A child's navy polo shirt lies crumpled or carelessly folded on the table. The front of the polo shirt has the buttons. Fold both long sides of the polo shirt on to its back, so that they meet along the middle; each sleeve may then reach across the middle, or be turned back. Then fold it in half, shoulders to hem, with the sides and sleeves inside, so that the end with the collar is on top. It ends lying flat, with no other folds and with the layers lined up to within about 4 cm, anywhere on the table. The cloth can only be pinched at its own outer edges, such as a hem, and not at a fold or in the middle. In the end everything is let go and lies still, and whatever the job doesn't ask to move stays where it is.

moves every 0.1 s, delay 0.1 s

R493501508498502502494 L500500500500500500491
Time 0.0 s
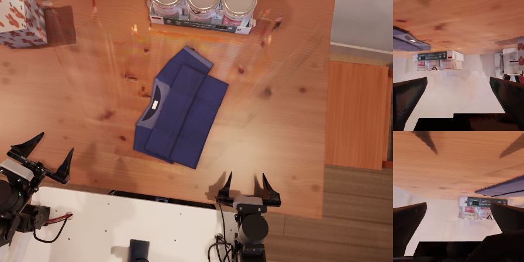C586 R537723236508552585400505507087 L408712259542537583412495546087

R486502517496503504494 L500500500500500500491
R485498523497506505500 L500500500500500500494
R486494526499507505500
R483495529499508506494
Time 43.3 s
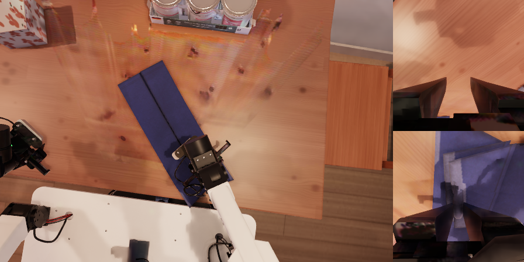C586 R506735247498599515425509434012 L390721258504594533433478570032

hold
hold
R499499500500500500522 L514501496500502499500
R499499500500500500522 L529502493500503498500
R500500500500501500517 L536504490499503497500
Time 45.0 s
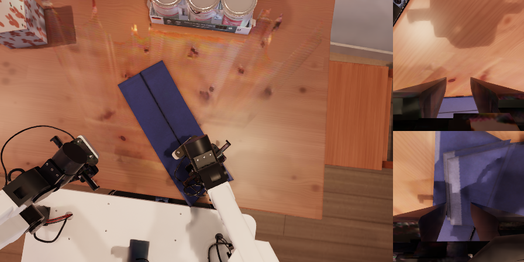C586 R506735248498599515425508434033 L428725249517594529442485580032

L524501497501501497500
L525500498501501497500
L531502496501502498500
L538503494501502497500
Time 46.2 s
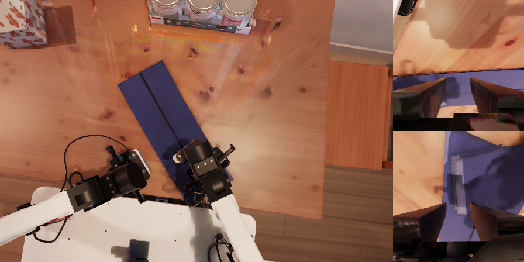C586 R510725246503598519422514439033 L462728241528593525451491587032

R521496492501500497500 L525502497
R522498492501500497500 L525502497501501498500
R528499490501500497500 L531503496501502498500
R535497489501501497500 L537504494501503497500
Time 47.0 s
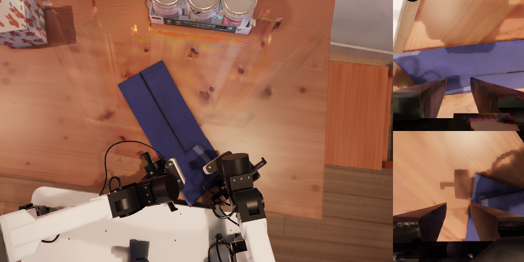C586 R530722238510597521420520444033 L485730236536591523457494590032

R522498492 L525504494
R522499492500499498500 L525503495500502498500
R527498490500499497500 L531504494500503498500
R532498488501500497500 L536507493500503498500
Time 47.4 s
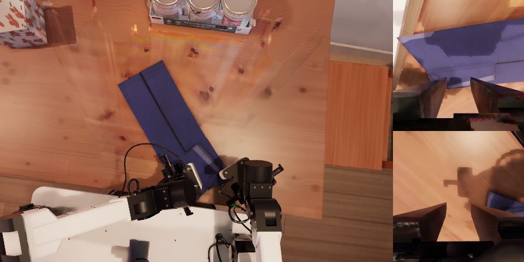C586 R541721235514597522419524446033 L497731233539590520461496592032

R521499492 L524505495
R521499493501498499500 L523506495500502499500
R527498491502499498500 L529507494500503498500
R533497490502500497500 L533509493500503498500
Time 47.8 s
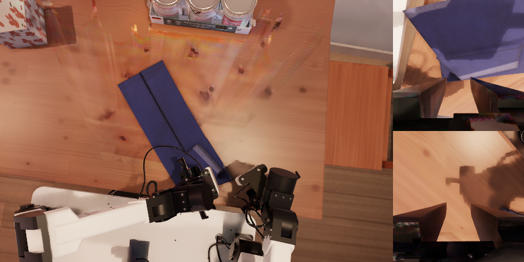C586 R551720231517596523419527449033 L509732230543588518465498593032

R531497491502499498500 L525512494500503499500
R528497493502498498500 L516514496
R523497494502498498500 L511514498
R519497497502498498500 L509511500501501500500
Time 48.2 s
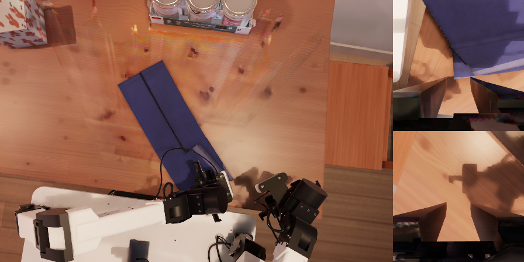C586 R564719227521595524418530452033 L517735227545588516468499595032

R514497499502498499500 L507508501
R507497502502498500500 L504511501
R501498503502498500500 L502513501
R499498503 L500514502
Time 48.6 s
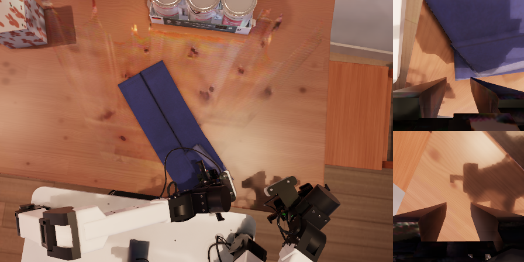C586 R568719225522594524418532452033 L520738228546587516468499595032

R499498503 L499515502
R499499503 L499514501
R499499503 L499514501
R499499502 L499514501
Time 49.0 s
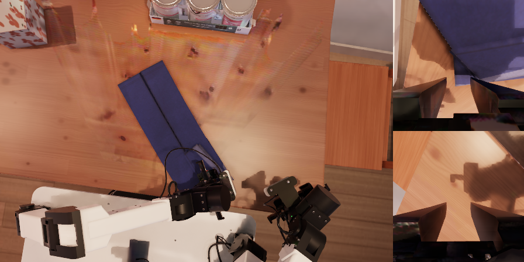C586 R568719225522594525419532452033 L520741228546587516468499595032

L499511501
L497510501
L496509502
L496509502
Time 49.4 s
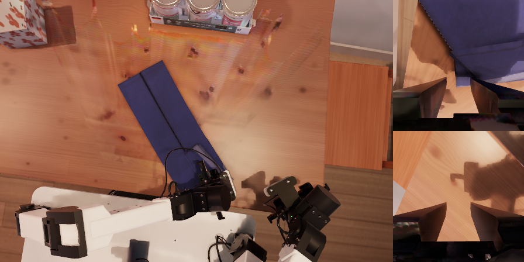C586 R568719226522594526419532451033 L521741228547587516468500595032

L496509501
L496509501
L496508501
L497507500
L497507499
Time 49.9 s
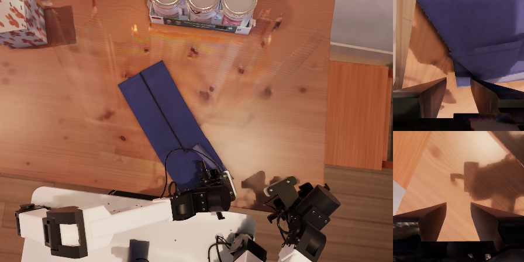C586 R568719226522594526419532451033 L521742228547587517468499595032

L497506499
L497506498
L497506498
L497503499499500502467
L497501499499500502467
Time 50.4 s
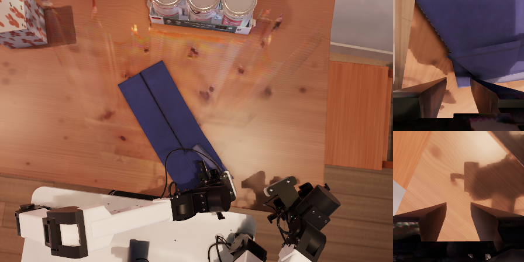C586 R568719226522594526419532451033 L520742228547586518468497595026

L498501496498501501481
L498501499499500501488
L498501499499500501488
L498501499499500501488
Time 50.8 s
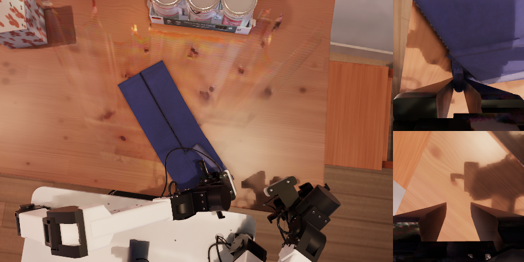C586 R568719226522594526419532451033 L521742228547587517468498595012

L498501498
L498501498
L498501499
L498501499
L498501498
L499501498
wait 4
L494479506502500497490
L489456512503499494490
L491440520504498490490
L496433529504497486490
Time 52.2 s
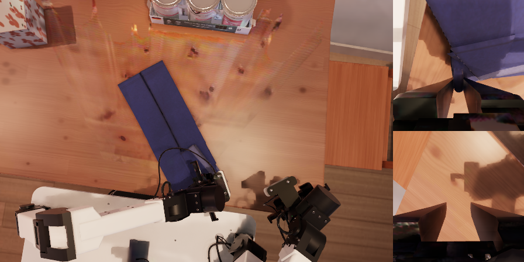C586 R568719226522594526419532451033 L515735228546587516468500595012

L493438532502497487490
L491441531500498488490
L490441533501498489490
L488442535502498490490
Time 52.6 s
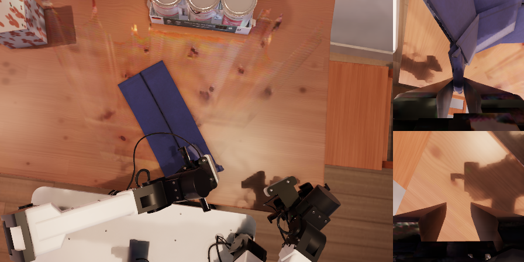C586 R568719226522594526419532451033 L510716238554582516465505593012

L487444538504499491490
L486446540505499492490
L486456539505500494490
L487464536505501495490
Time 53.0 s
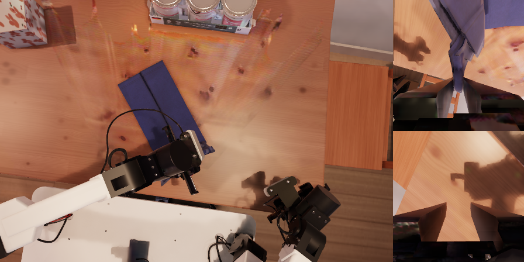C586 R568719226522594526419532451033 L503700251558580517462508592012

L488470534504501495490
L488475535504502495490
L487481537504502495490
L487486537503502495490
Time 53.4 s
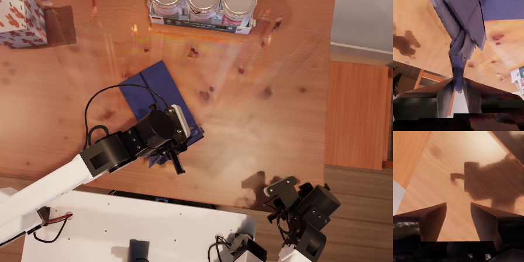C586 R568719226522594526419532451033 L496694263559579515463509592012

L488493536502501494490
L489499536502501493490
L490502535502501493490
L493508531499501492490
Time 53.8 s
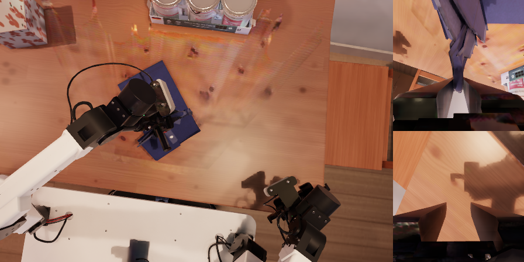C586 R568719226522594526419532451033 L489697274561578512463515592012

L495513528497501490490
L496516526496501490490
L495514529494501489490
L494511531492501487490
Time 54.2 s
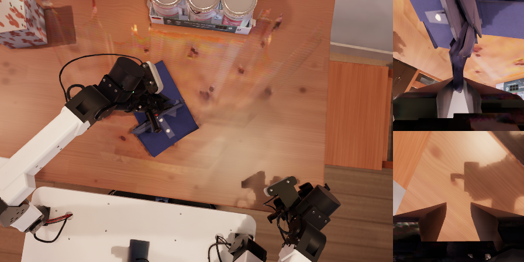C586 R568719226522594526419532451033 L484706282566575502464529589012

L497502523497501490490
L497495524496501489490
L497493527493501487490
L491500531489500486490
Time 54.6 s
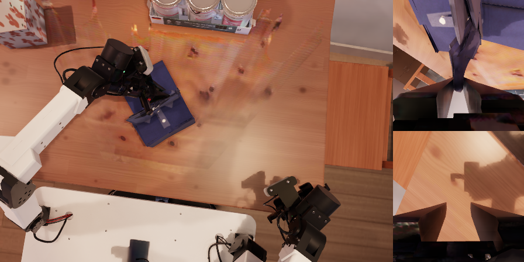C586 R568719226522594526419532451033 L481711289574567492468546583012

L488502532488500487490
L491502529488500486490
L491505527488500487490
L491507525489499488490
